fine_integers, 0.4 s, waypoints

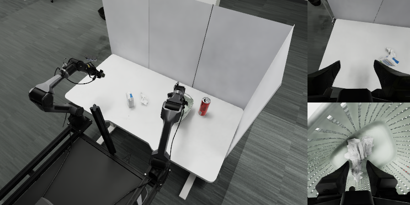R 415 -192 32, -1 0 -100, 76 -65 -1, 46. L 258 333 248, 57 6 -82, 15 -99 2, 89. Camera -326 -486 1149, 51 33 -79, 54 -84 0
41529,-19235,3177,-28453,-13181,80,4629,25819,33265,24790,-29660,-2280,-9425,8881

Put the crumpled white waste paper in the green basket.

41371,-16018,14477,-27455,-13231,-3039,4600,25802,33262,24781,-29667,-2259,-9416,8952
